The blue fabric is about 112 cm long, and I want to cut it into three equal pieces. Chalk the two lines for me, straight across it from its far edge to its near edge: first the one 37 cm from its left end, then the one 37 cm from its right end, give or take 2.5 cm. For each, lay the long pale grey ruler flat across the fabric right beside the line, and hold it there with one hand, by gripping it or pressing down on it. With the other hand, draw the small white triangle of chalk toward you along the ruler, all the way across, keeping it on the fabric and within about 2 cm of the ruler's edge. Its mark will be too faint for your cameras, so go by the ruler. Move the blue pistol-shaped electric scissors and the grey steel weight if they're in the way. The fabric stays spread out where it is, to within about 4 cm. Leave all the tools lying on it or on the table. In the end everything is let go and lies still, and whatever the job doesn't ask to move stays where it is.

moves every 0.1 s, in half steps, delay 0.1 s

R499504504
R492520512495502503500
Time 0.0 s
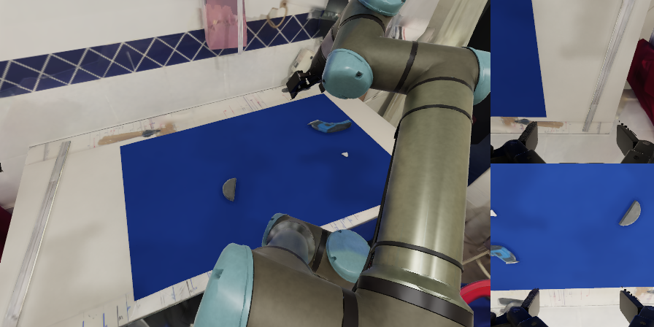C548 R539599406483587546406500465087 L360596334480586547408499462087

R483542526489506507500
R471568539482508509500
R458590546478510510500
R441612548474512509500
R425632546472516508500
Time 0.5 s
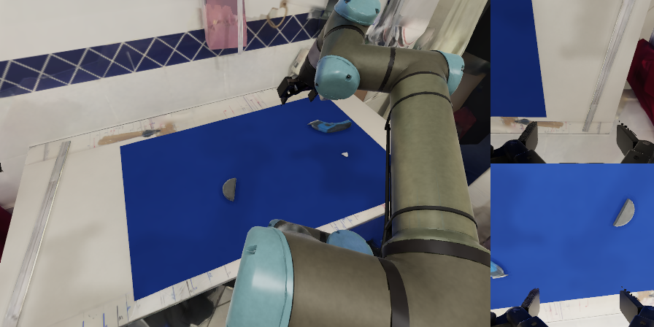C548 R533612413480591537405491471087 L360596334480586547408499462087

R406648538471518506500
R394662523468518501500
R383672505470518497500
R379678485471518493500
R381678467473520492500
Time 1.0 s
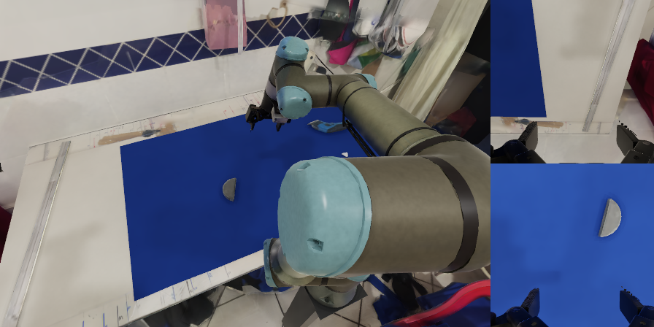C548 R510648419483597517402485488087 L360596334480586547408499462087

R386672449476518488500
R398662437481518486500
R411646428486514485500
R430628428488514486500
R446604433492510487500
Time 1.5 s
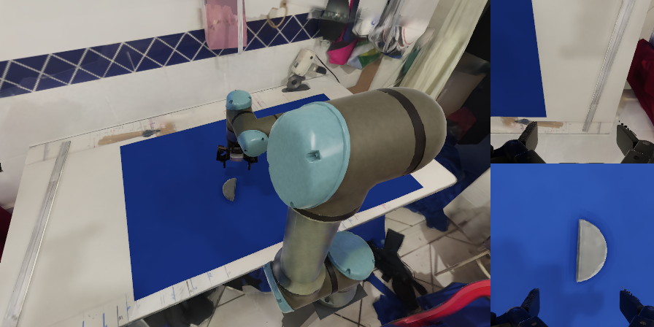C548 R488682408493600504400493502087 L360596334480586547408499462087

R462578446495508490500
R477546466497504495500
R492520487
R499506497
hold
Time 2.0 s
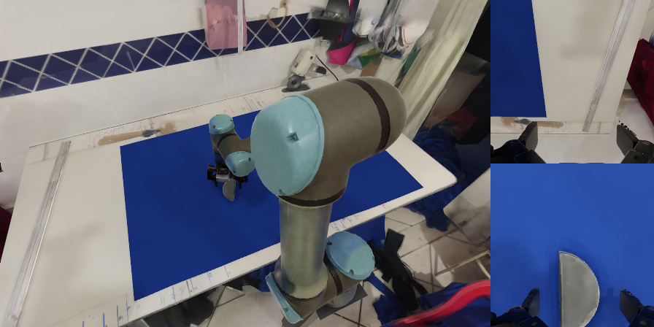C548 R480698397500600500400500508087 L360596334480586547408499462087

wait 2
R499504502500500500494
R499508502500500500494
R499508504500500500494
R499508504
R499508504
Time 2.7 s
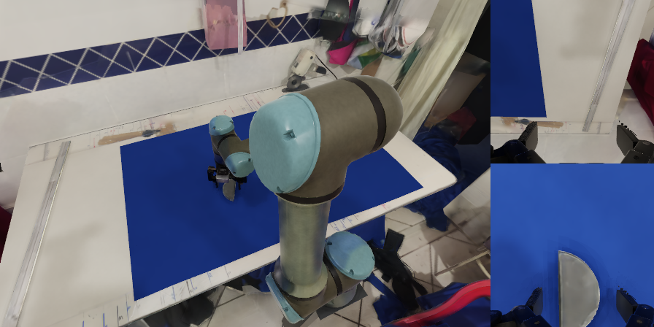C548 R480699398500600500400500508082 L360596334480586547408499462087

R498506506
R499504504
R499502504
R499504502
R499504502
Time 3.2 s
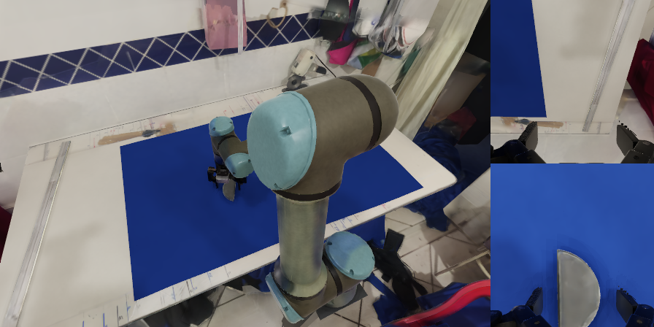C548 R479700398500600500400500508082 L360596334480586547408499462087

R499506502
R500506500
R500506500
R500506500
R500506500
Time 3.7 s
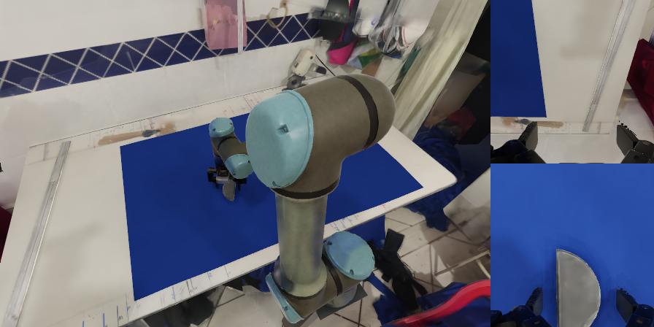C548 R479702398500600500400500508082 L360596334480586547408499462087

R500506500
R500506500
R500504500
hold
hold
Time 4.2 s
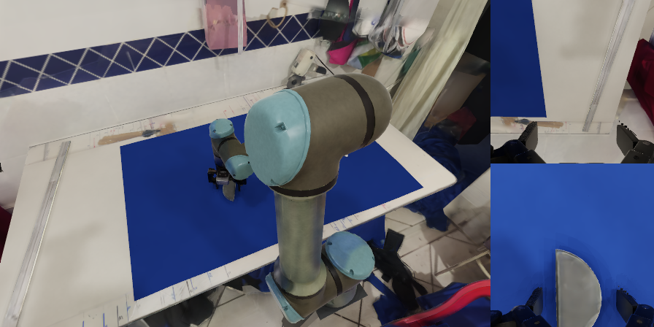C548 R479703398500600500400500508082 L360596334480586547408499462087

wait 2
R500500500500500500460
R500500500500500500460
R500500500500500500460
R500500500500500500460
R500500500500500500460
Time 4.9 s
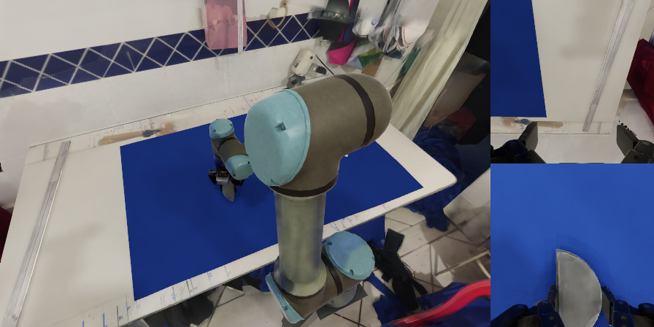C548 R479703398500600500400500508049 L360596334480586547408499462087

R500500500500500500460
R501500498500500500460
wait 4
R500476500
R500450500
R499454504
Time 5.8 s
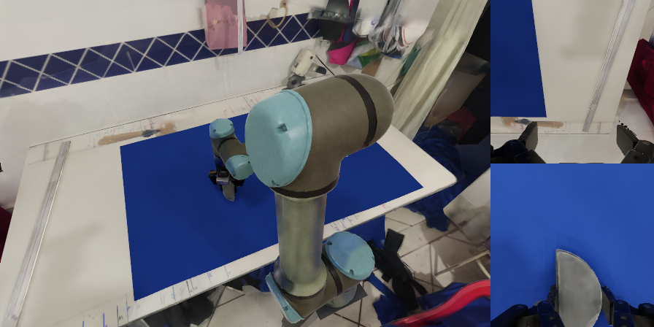C548 R480701398500600499400500508050 L360596334480586547408499462087

R499478504
R499498504
R499498504
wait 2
R511498506
R522496509
R527496508
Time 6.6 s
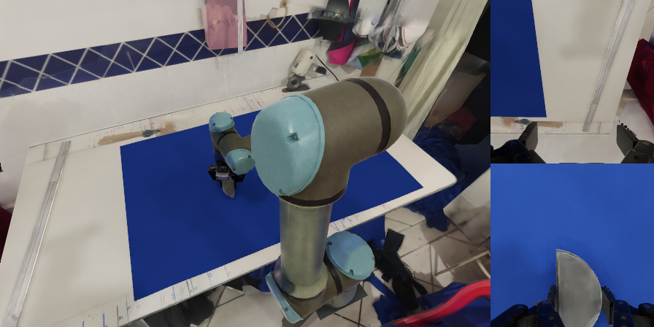C548 R480697399500600500400500508050 L360596334480586547408499462087

R527498506
R527500506
R529500507
R529498509
R531500510
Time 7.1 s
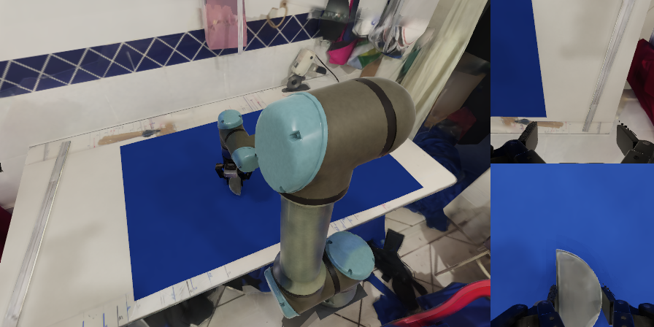C548 R487696401500600500400500508050 L360596334480586547408499462087

R531500510
R531500508
R531498508
R529500509
R529504509
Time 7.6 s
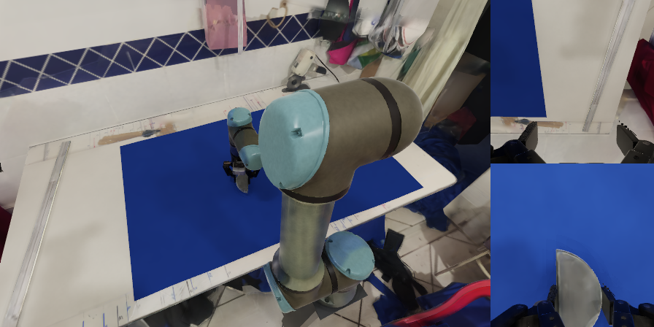C548 R494696403500600500400500508050 L360596334480586547408499462087

R529508509
R522508505
R510516501
R503526499
R501534498
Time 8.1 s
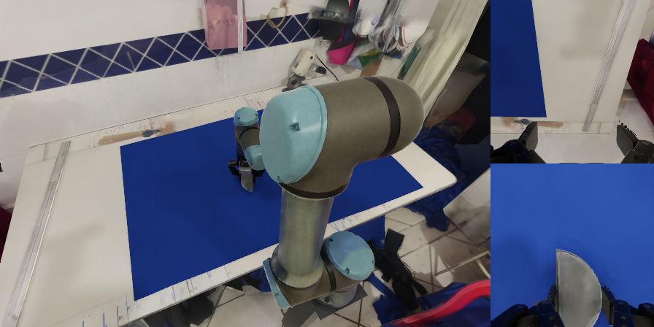C548 R498698405500600500400500508050 L360596334480586547408499462087

R501524498
R501514496
R501506496
R501508498
R501506498500500500524
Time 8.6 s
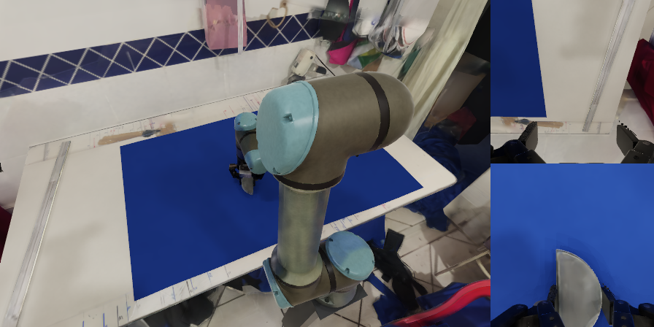C548 R498702405500600500400500508050 L360596334480586547408499462087

R501504498500500500524
R501502498498500499524
R501500498498500499518
hold
hold
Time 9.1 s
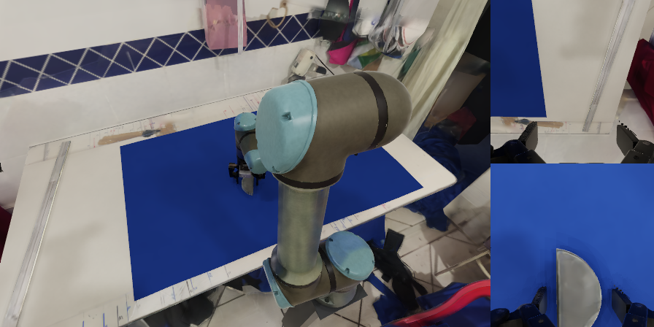C548 R498702405500600500400500508073 L360596334480586547408499462087

hold
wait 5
R500454500500500500515
R500406500500500500515
R499416504502500501514
R499466502
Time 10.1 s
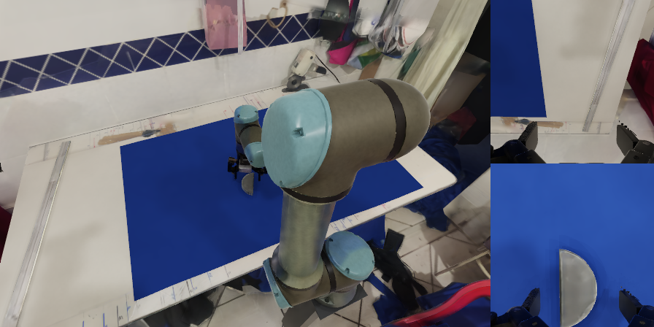C548 R498693405500600499400500508087 L360596334480586547408499462087

hold
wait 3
R501502503
R509502511500498500500
R520502523500494500500
R532500537500488500500
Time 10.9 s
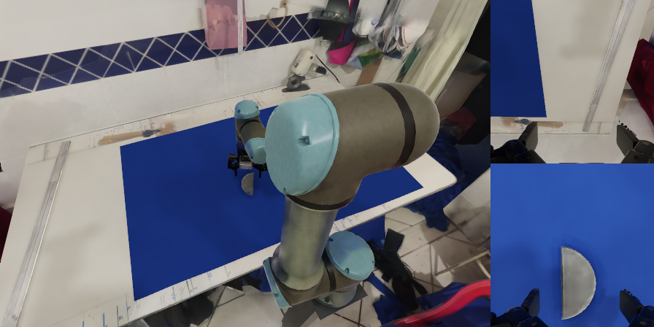C548 R499691406500600500400500507087 L360596334480586547408499462087

R542500547500486500500
R553502557500482500500
R566504563500480500500
R579504569500476500500
R589506572500476500500
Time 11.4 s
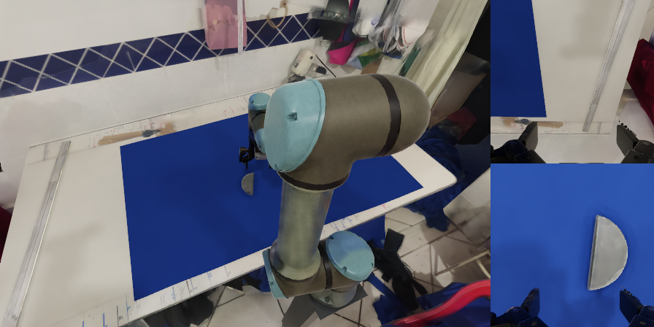C548 R511692417500600500400500494087 L360596334480586547408499462087

R599506573500474500500
R609508572500472500500
R619508569500470500500
R626510565500470500500
R634510559502470501500
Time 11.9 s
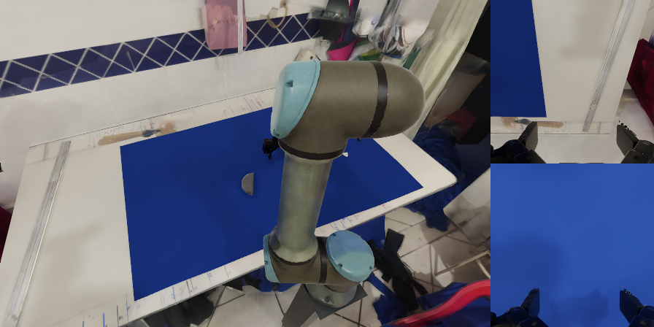C548 R535694433500600499404500472087 L360596334480586547408499462087

R640510555502470501500
R643512545500470500500
R643512539500470500500
R642514528500470500500
R638512520500472500500
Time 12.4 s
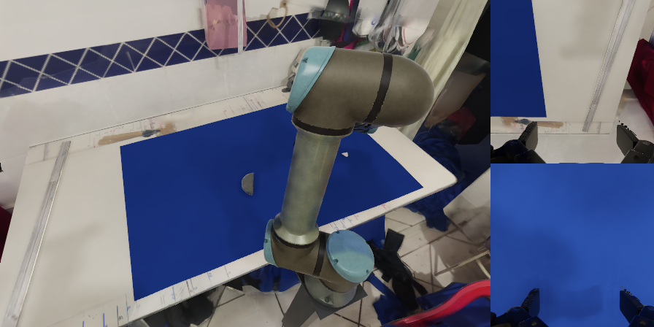C548 R568696444500600500414499450087 L360596334480586547408499462087

R632512512500474500500
R626512506500476500500
R615512501500478500500
R601510500500480500500
R587508498500484500500
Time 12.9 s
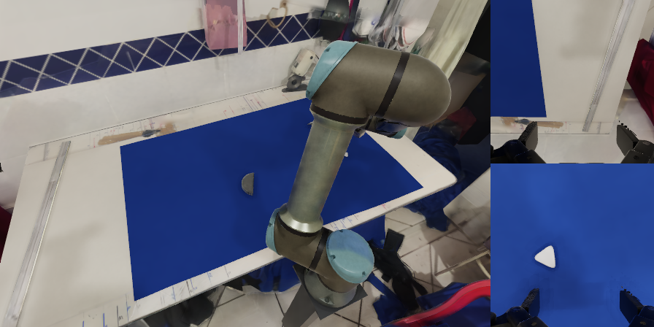C548 R597699446500600499425499433087 L360596334480586547408499462087

R571508495500486500500
R552506493500490500500
R530502497500494500500
R515500500
R504500501
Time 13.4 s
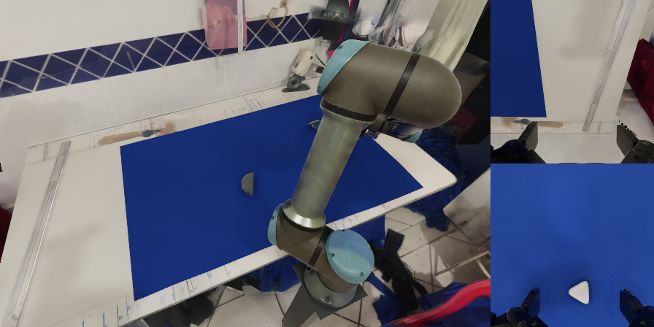C548 R610701445500600499432499427087 L360596334480586547408499462087

hold
hold
hold
R500502500503500499460
R500502500503500499460
R501504498500498500460
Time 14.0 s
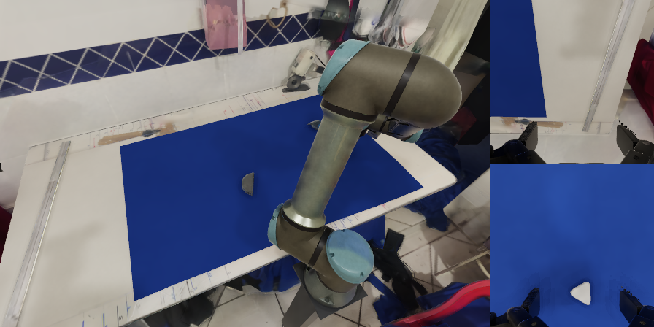C548 R610701445500600500432500427079 L360596334480586547408499462087

R500502500500498500472
R500506500500500500488
R501508498500500500495
R501508498
R501506498
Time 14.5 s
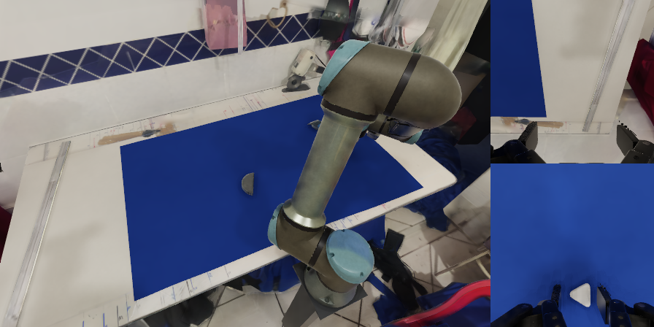C548 R610702445500600500432500427043 L360596334480586547408499462087

R501506498
R501506498
R499508497
R498508499
R500508500
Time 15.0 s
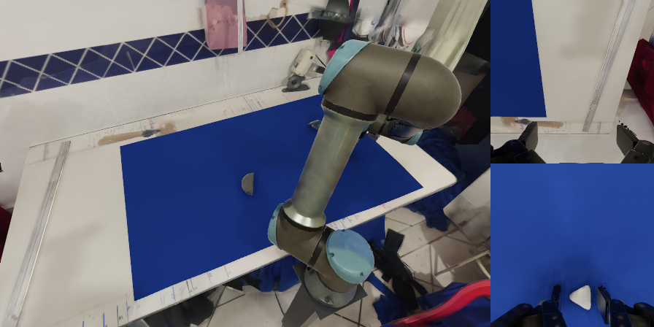C548 R610703445500600500432500426043 L360596334480586547408499462087

R500508500
R500508500
R498506499
R499508497
R500500500
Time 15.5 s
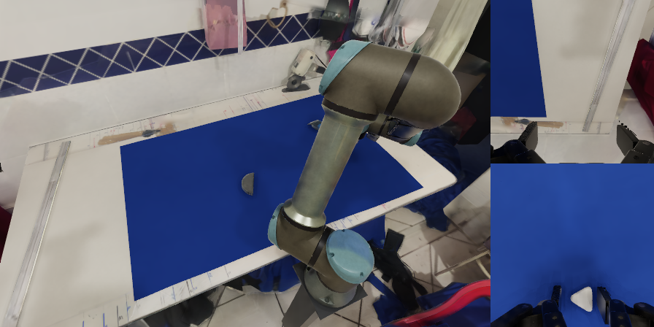C548 R610704445500600500432500426043 L360596334480586547408499462087

hold
R500498500
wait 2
R500498500
R499494497
R499492497
R499494497
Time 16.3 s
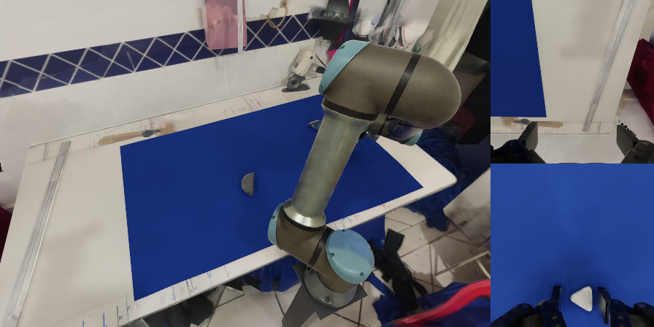C548 R610703445500600500432500426043 L360596334480586547408499462087

hold
hold
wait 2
R500500500500500500460
R500500500500500500460
R500500500500500500460
